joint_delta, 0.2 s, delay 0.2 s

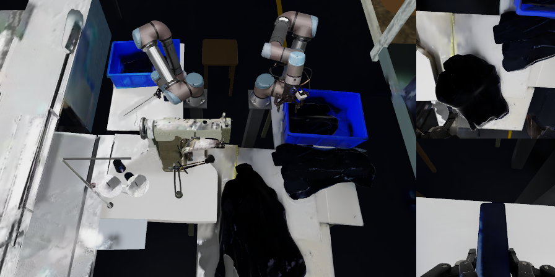R joints -54 -30 145 -196 -105 -57, -173 -435 -19, -3 29 -96, 100 10 0, 44. L joints 72 -127 111 -102 -82 -14, 372 287 653, 49 -1 -87, 2 100 0, 88. Camera 1272 -132 2087, -45 0 -89, -2 100 1

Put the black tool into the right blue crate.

R510407519576502511460
